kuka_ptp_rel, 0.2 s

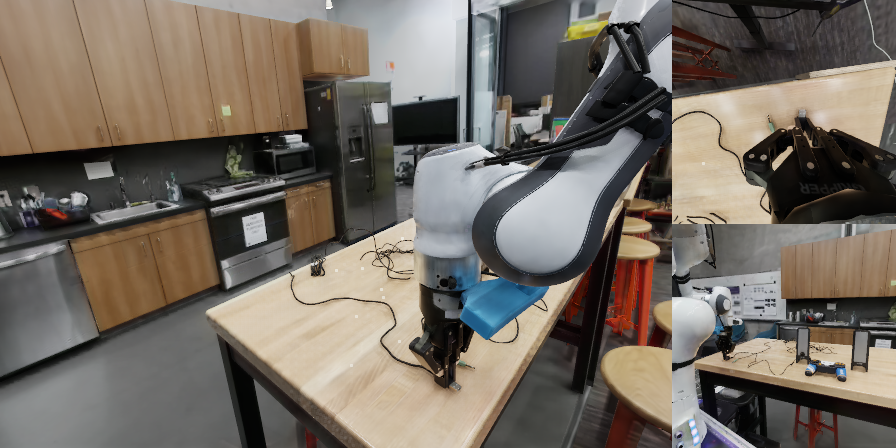R joints 28 -9 5 -157 2 149 29, 325 214 16, -2 0 -100, -3 100 1, 15. Camera 62 558 399, 80 -52 -30, -56 -82 -8

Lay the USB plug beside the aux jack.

PTP_REL {A1 0.02, A2 0.32, A3 0.02, A4 -0.22, A5 -0.21, A6 0.66, A7 0.13}
GRIP(30.4)
